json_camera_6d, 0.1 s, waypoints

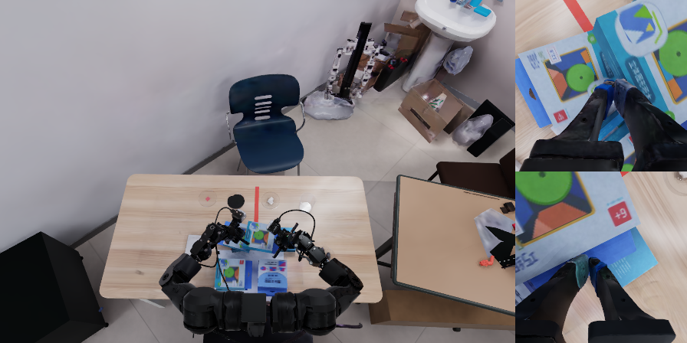R 79 283 1262, -38 18 91, 58 -71 39, 0. L -60 260 1272, 47 19 86, 77 39 -51, 0. Camera 1370, 0 -50 -86
{"right": {"position": [0.079, 0.283, 1.262], "rotation": [-0.719, -0.676, -0.163, 0.584, -0.714, 0.387], "gripper": 0.000}, "left": {"position": [-0.060, 0.260, 1.272], "rotation": [0.428, -0.903, -0.042, 0.769, 0.388, -0.508], "gripper": 0.000}}

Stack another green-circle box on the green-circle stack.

{"right": {"position": [-0.031, 0.333, 1.209], "rotation": [-0.757, -0.591, -0.281, 0.444, -0.779, 0.444], "gripper": 0.000}, "left": {"position": [-0.140, 0.333, 1.218], "rotation": [0.367, -0.927, 0.079, 0.805, 0.274, -0.527], "gripper": 0.000}}
